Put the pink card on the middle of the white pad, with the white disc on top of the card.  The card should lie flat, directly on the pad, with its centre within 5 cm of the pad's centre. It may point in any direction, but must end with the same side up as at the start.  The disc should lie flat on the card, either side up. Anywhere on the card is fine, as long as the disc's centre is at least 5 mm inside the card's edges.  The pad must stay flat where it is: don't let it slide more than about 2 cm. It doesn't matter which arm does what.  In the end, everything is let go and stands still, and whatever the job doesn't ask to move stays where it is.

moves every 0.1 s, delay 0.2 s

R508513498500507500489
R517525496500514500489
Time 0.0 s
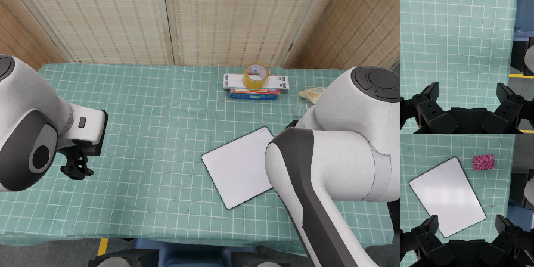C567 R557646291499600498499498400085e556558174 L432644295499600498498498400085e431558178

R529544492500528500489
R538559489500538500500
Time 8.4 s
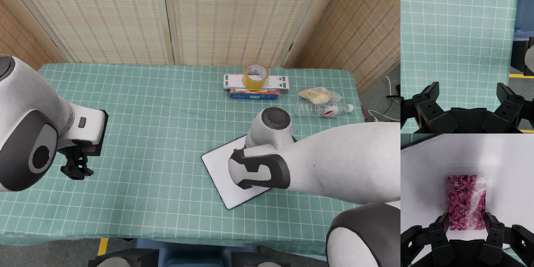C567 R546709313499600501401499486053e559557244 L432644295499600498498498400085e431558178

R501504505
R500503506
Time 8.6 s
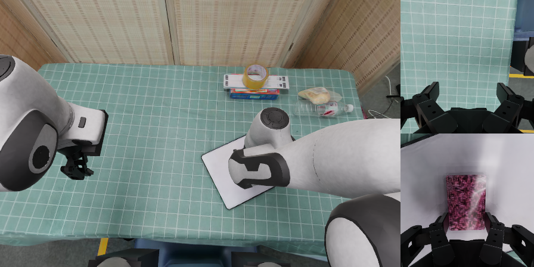C567 R546711313499600500401499486053e559558245 L432644295499600498498498400085e431558178

R500502506
R500502506
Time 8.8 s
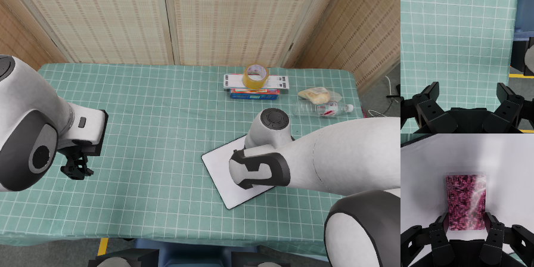C567 R546712313499600500401499486053e559559246 L432644295499600498498498400085e431558178

R500500506
R500499506
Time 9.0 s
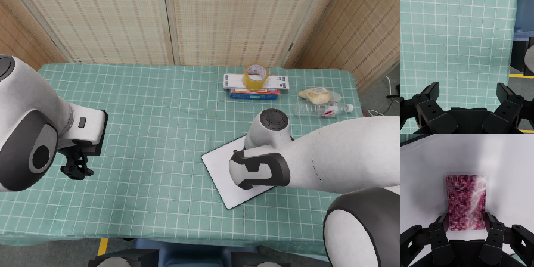C567 R546713313499600500401499486053e560559247 L432644295499600498498498400085e431558178

R500498506
R501498506
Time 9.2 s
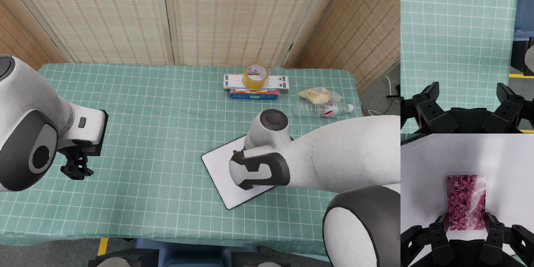C567 R546713313499600500401499486053e560559247 L432644295499600498498498400085e431558178

R501498506
R501498505
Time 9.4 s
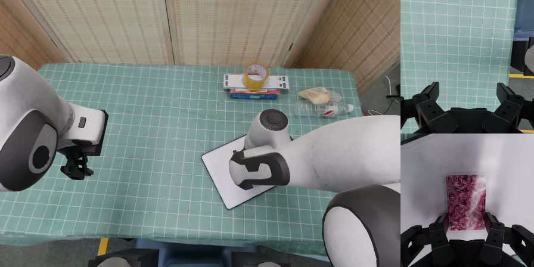C567 R546713313499600500401499486053e560559248 L432644295499600498498498400085e431558178

R500499503
hold
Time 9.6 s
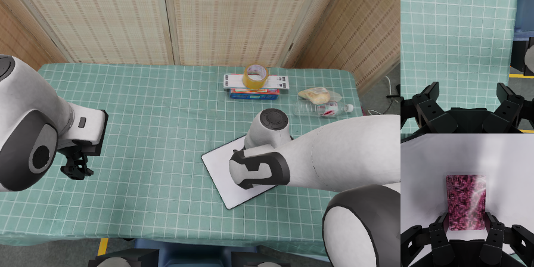C567 R546713314500600500401500486053e560559248 L432644295499600498498498400085e431558178

hold
hold
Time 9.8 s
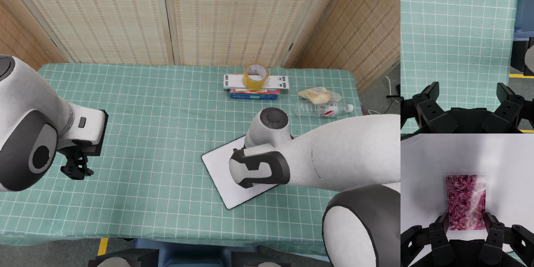C567 R546712315500600501401500486053e560559248 L432644295499600498498498400085e431558178

hold
hold
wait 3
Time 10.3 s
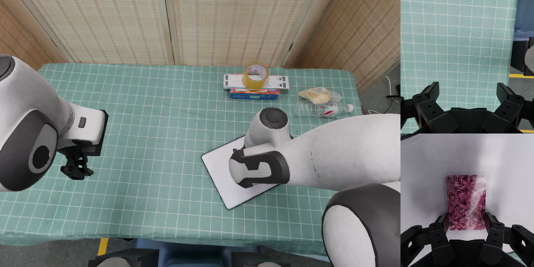C567 R546713314500600500401500486053e560559248 L432644295499600498498498400085e431558178

R501499500500500500519
R500499500500500500519
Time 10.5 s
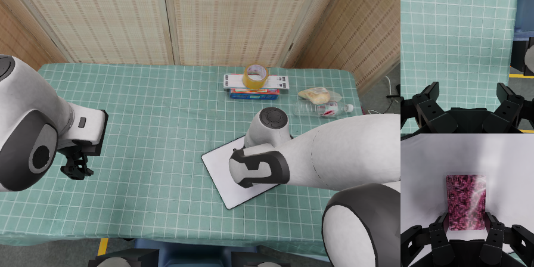C567 R546713314500600500401500486053e560559248 L432644295499600498498498400085e431558178

R500499500500500500519
R500499500500500500512
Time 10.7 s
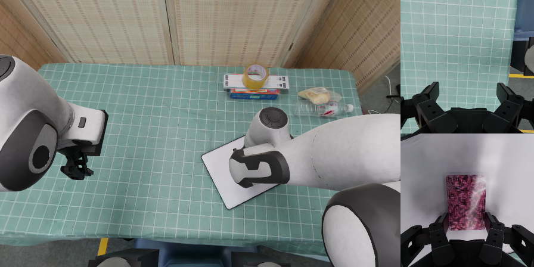C567 R546713314500600500401500486057e560559248 L432644295499600498498498400085e431558178

hold
hold
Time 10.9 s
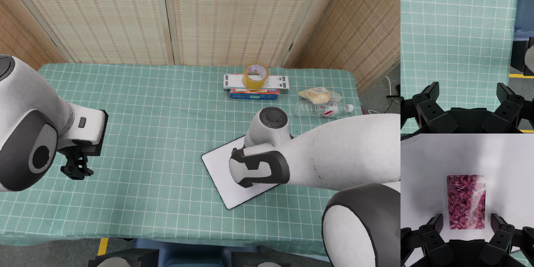C567 R546713315500600500401500486072e560559248 L432644295499600498498498400085e431558178

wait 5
R501488499
R501477499
R515462496
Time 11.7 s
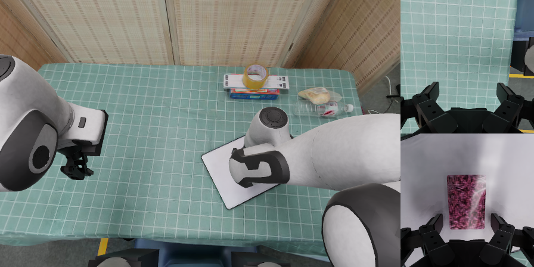C567 R546713315500600500401500486072e560559248 L432644295499600498498498400085e431558178

R529450492
R555452484
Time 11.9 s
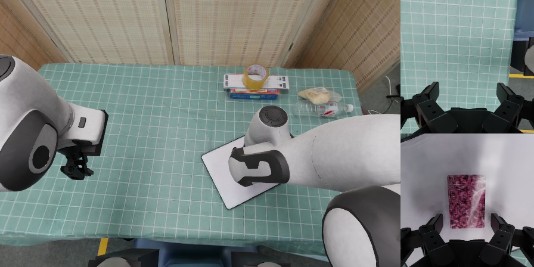C567 R546711315500600499401500487072e559559246 L432644295499600498498498400085e431558178

R575459475
R587473468502499500482
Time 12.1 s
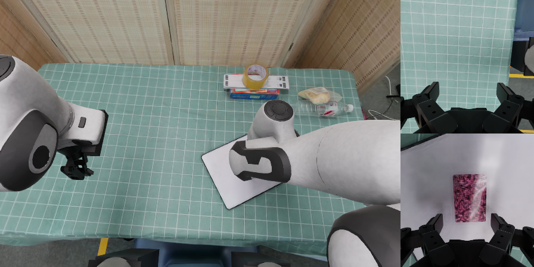C567 R549705315500600498401499487072e559556241 L432644295499600498498498400085e431558178

R591484464502499500482
R589492465501499501482
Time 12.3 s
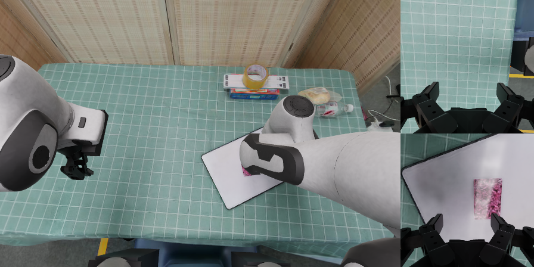C567 R560698313500600499401500487072e559553233 L432644295499600498498498400085e431558178

R586497467
R584499469
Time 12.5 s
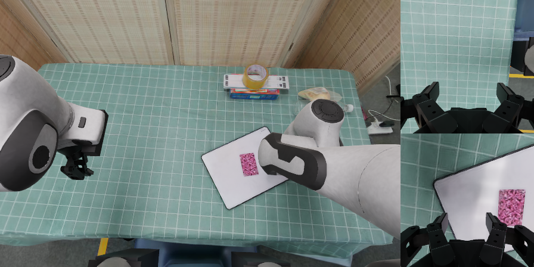C567 R575696309501600500401501487056e560552228 L432644295499600498498498400085e431558178

R584500471
R584502473
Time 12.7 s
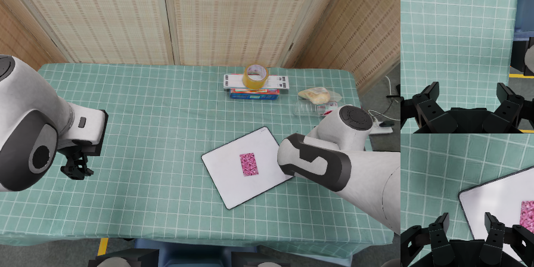C567 R589696304501600499401501488054e562552227 L432644295499600498498498400085e431558178

R585504476
R582509479
